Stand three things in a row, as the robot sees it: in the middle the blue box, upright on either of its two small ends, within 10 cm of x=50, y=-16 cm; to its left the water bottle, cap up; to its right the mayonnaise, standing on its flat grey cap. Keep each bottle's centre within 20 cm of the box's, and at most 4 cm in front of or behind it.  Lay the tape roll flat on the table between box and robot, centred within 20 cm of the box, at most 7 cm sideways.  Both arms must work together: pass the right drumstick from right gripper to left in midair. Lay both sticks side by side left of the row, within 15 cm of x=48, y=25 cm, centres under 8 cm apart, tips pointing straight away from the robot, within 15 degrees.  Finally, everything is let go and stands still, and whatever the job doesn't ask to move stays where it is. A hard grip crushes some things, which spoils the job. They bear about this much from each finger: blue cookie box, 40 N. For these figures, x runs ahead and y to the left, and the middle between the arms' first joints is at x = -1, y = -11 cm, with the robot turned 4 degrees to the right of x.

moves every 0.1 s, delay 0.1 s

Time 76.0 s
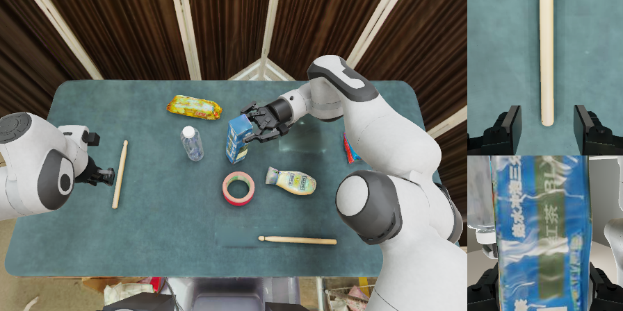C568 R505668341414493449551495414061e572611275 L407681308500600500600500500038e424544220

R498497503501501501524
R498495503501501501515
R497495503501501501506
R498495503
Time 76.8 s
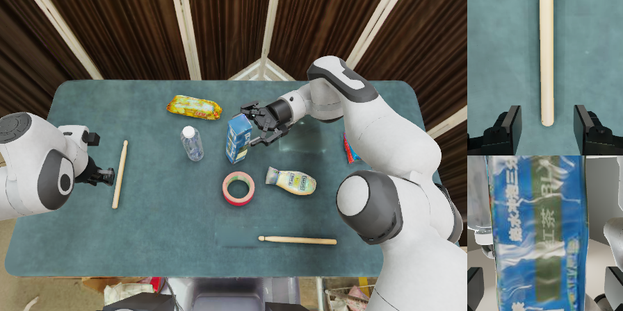C568 R505667342414493449551495414085e572611275 L407681308500600500600500500038e424544220

R500499502
hold
R512502507
R524503514
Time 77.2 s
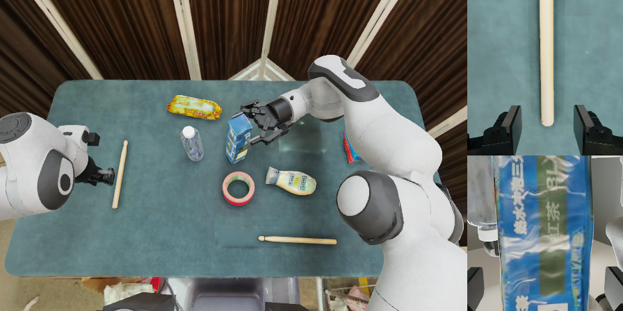C568 R505667342414493450550496414085e573612275 L407681308500600500600500500038e424544220

R537505521502500500500
R545507523503499500500
R543509521503498500500
R539513511510498500500
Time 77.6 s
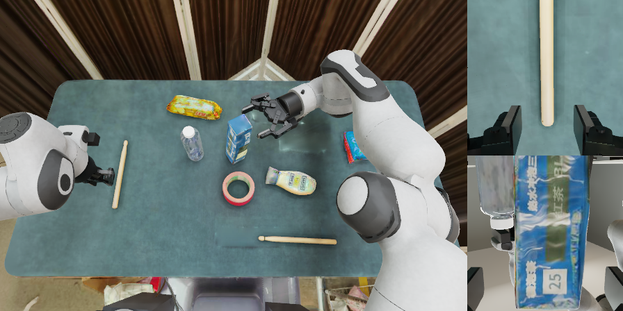C568 R516665349412495453548500412085e574616275 L407681308500600500600500500038e424544220

R536516502517497499500
R530515488522496498500
R526511478526495497500
R520508470527494497473
